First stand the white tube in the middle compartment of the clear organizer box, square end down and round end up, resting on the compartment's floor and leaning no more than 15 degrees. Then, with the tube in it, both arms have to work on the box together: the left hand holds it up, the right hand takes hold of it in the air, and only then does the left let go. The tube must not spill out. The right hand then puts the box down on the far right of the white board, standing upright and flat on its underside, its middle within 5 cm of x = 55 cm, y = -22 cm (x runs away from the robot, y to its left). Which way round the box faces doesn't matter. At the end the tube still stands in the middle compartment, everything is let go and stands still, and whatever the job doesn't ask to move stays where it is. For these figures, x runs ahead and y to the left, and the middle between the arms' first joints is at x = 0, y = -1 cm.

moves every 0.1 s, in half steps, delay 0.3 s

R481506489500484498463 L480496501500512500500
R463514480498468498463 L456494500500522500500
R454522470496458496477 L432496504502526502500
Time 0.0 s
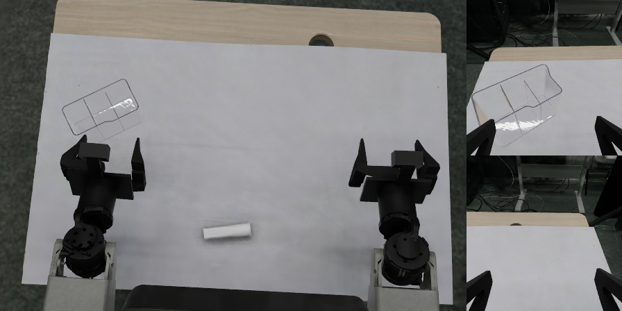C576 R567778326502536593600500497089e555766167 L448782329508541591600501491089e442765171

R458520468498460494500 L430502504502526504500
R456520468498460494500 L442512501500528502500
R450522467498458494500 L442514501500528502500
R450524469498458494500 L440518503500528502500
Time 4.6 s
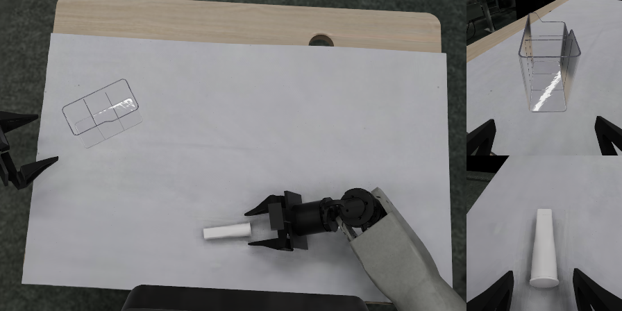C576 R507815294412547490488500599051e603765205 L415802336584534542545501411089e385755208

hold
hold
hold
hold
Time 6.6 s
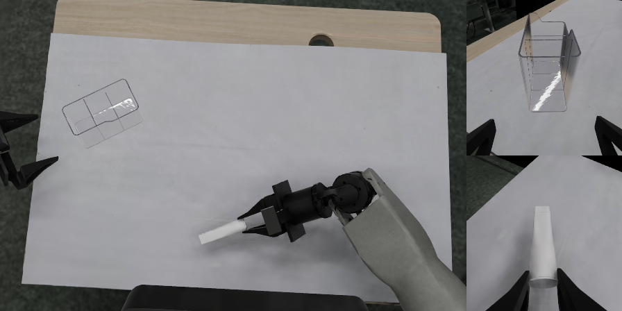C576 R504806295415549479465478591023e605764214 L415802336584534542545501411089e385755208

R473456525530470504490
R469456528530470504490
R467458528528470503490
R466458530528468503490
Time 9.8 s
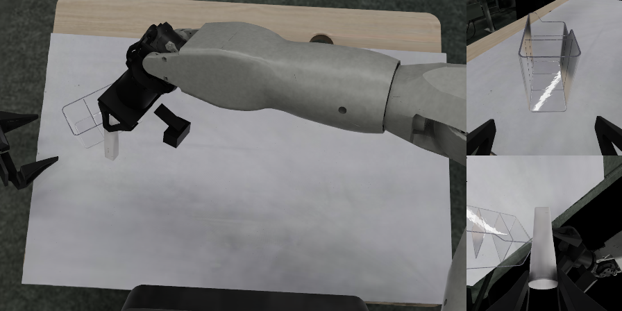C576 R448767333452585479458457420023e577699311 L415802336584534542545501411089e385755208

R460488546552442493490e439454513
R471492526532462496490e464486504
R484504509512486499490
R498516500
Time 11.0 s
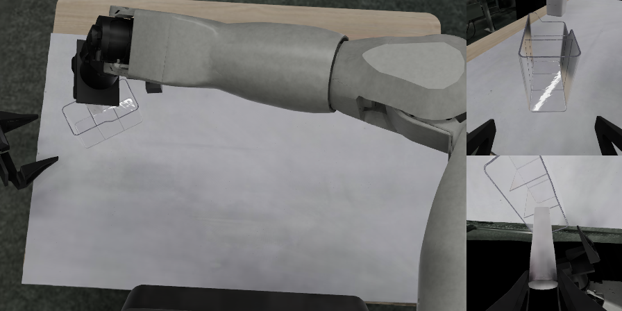C576 R438768344461592498505499400023e561690316 L415802336584534542545501411089e385755208

R502504500e504512498
R502504498
hold
hold
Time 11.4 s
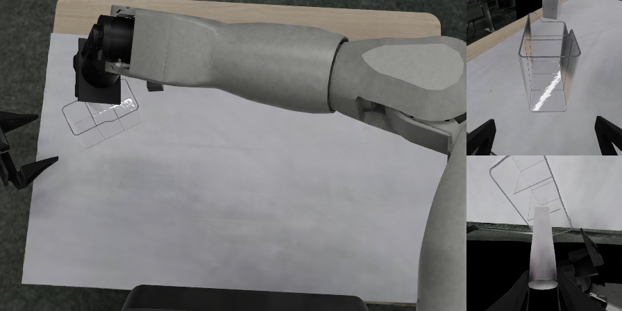C576 R438769345461592498505500400023e561691315 L415802336584534542545501411089e385755208

hold
R500512504
R496524508496502500490
R496534506
R496538500
R496544494
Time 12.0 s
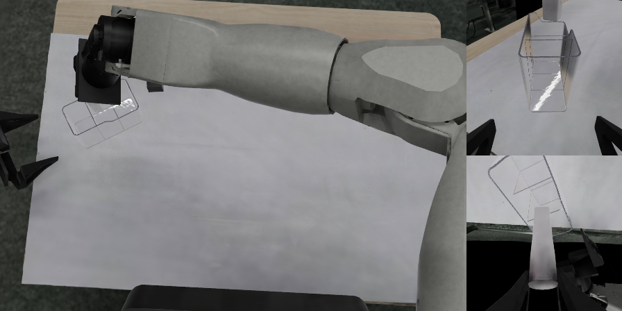C576 R439770346461592498504499400023e561693315 L415802336584534542545501411089e385755208

R494550494
R494560496
R498562500e489546487
R498552498e491542486
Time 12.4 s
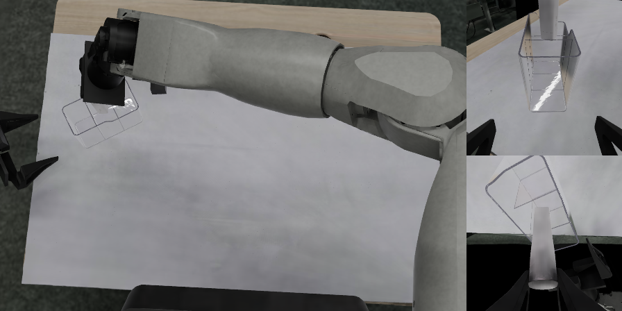C576 R439776347461592497503498400023e560696314 L415802336584534542545501411089e385755208

R496544492
R496536494
R494526498
R494522500
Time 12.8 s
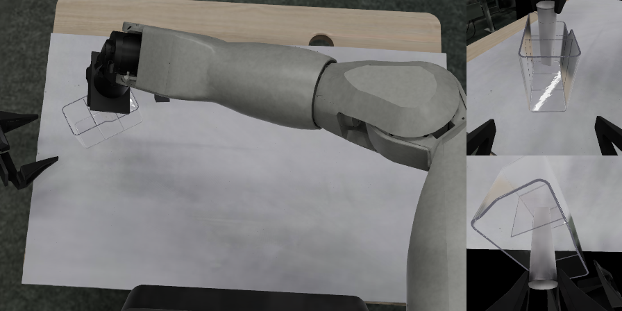C576 R439788347461592497503498400023e558703312 L415802336584534542545501411089e385755208

R496514500
R496514496
R496516496
R496516498
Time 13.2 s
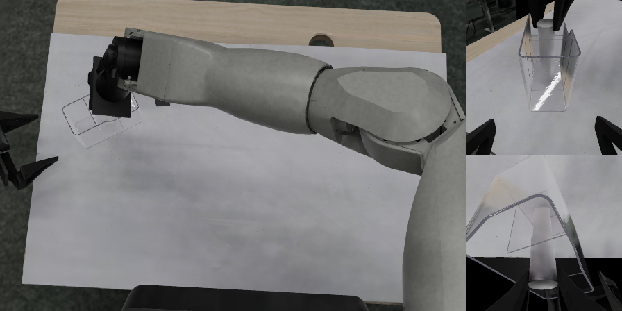C576 R439793347461592497503498400023e556706311 L415802336584534542545501411089e385755208

R496516496
R496514496
R498508496
R498504498e500512496
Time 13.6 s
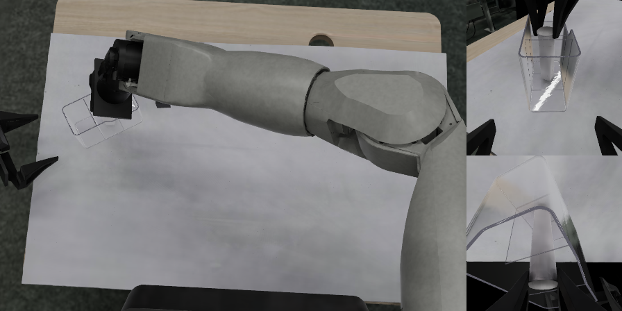C576 R439796347461592497503498400023e556707311 L415802336584534542545501411089e385755208

R496502498e500510496
R498504496
hold
hold
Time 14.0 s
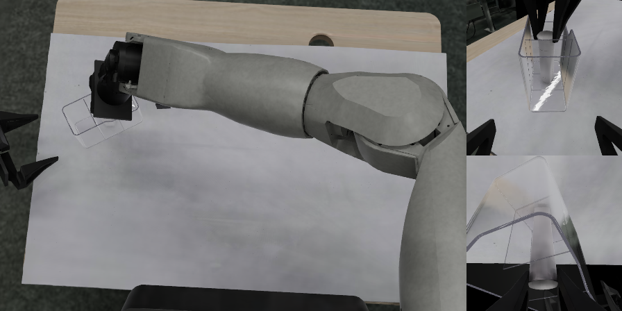C576 R438797347460592497504499400023e555709310 L415802336584534542545501411089e385755208

R500502500500500500514
R500502500500500500508
R500502500500500500506
hold
hold
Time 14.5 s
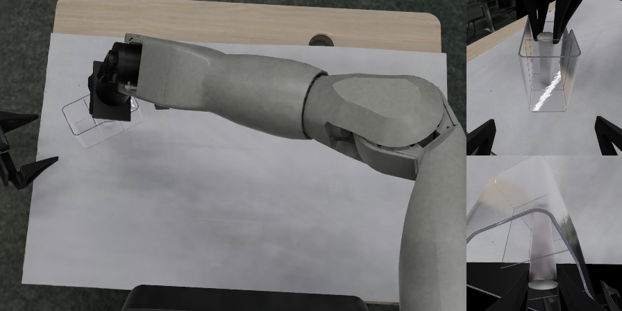C576 R438797347460592497504498400024e555709310 L415802336584534542545501411089e385755208

hold
R500488500
R500476500
R500452500
R498428502
R499444510
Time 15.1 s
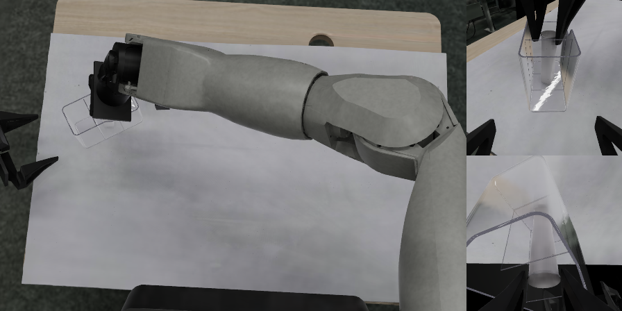C576 R438797347460592497504498400030e555709310 L415802336584534542545501411089e385755208

R501474512
R502496504
R504506496
R502502498
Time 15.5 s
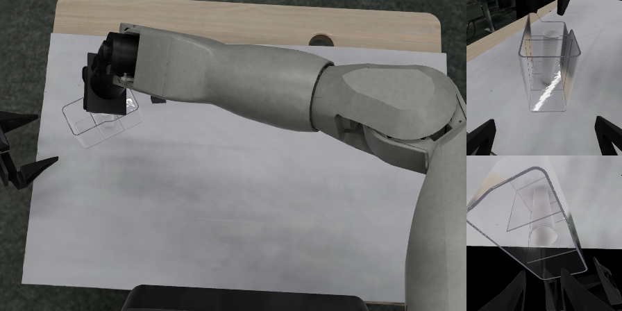C576 R438787347460592497504499400030e557705312 L415802336584534542545501411089e385755208

hold
hold
hold
R502498502502516498540
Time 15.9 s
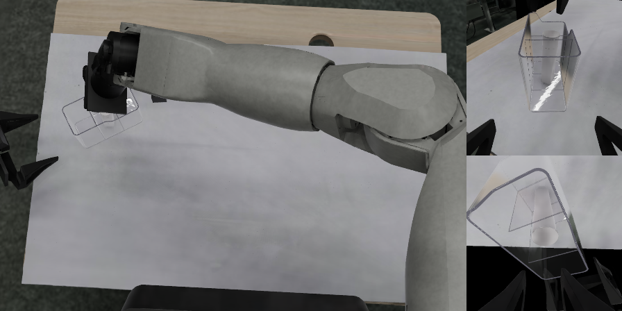C576 R438787347460592497504498400030e558705312 L415802336584534542545501411089e385755208

R504496502502532494540
R504500494498538494540
R503506484496538494526
R507508484494538496514e502500500
R511502489496536494505
